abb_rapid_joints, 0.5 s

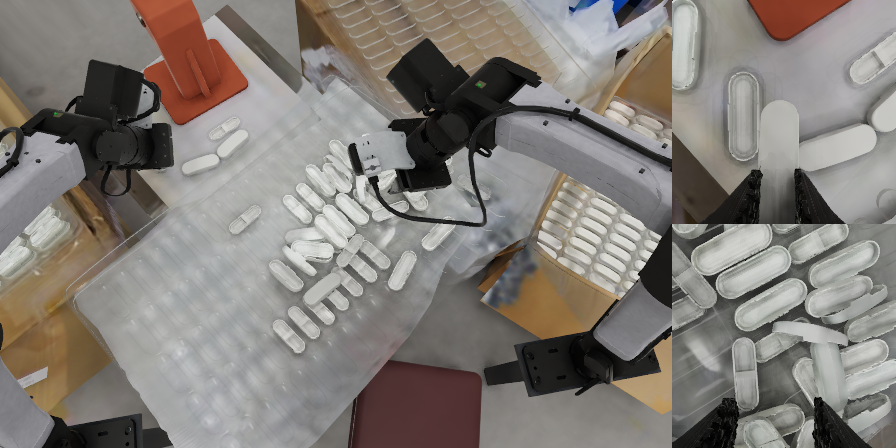R joints 34 104 86 -57 -15 -60, 303 -139 134, 6 35 -93, 99 8 10, 39. L joints -23 114 86 -37 -3 -15, 440 219 83, 41 -12 -91, -15 -99 6, 18. Camera -1 0 830, 33 -6 -94, -17 -99 0
T_ROB_R: MoveAbsJ [34.2,103.9,86.3,-57.1,-15.0,-59.9], vmax, fine, tool0;
T_ROB_R: g_MoveTo 39.3;
T_ROB_L: MoveAbsJ [-23.2,114.3,86.5,-37.0,-3.1,-15.4], vmax, fine, tool0;
T_ROB_L: g_MoveTo 18.2;

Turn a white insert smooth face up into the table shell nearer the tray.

T_ROB_R: MoveAbsJ [35.0,107.2,87.3,-62.6,-11.3,-63.5], vmax, fine, tool0;
T_ROB_R: g_MoveTo 38.7;
T_ROB_L: MoveAbsJ [-21.9,119.3,88.2,-36.9,-6.5,-14.8], vmax, fine, tool0;
T_ROB_L: g_MoveTo 13.9;
